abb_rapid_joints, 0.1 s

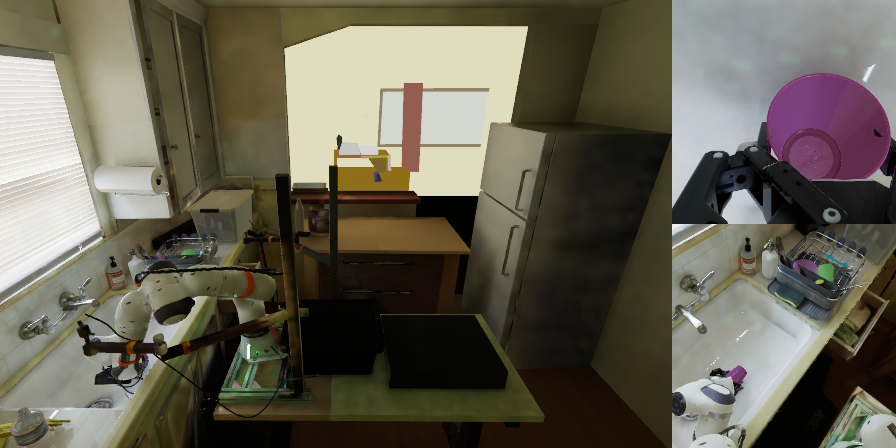R joints 61 59 -44 -118 10 150 107, 537 21 30, 2 -58 -82, 100 3 0, 73. Camera -379 1182 1177, 2 -93 -37, -100 -2 0
MoveAbsJ [61.1,59.5,-44.2,-117.7,10.3,150.3,107.3], vmax, fine, tool0;
g_MoveTo 73.0;

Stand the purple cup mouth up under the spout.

MoveAbsJ [61.4,59.2,-44.3,-118.2,10.3,150.4,107.3], vmax, fine, tool0;
g_MoveTo 32.9;
